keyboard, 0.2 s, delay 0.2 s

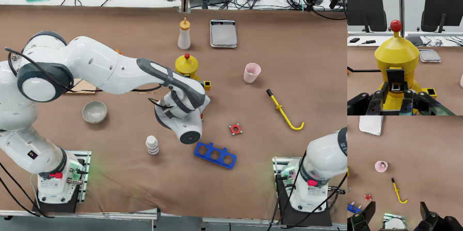R 533 703 776, 1 100 -10, 99 1 17, 84. L 49 958 623, -1 42 91, 100 0 1, 30. Camera 1158, -1 90 44, 100 1 0

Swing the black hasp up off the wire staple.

R> x1 L> r2 s4 k7 x30
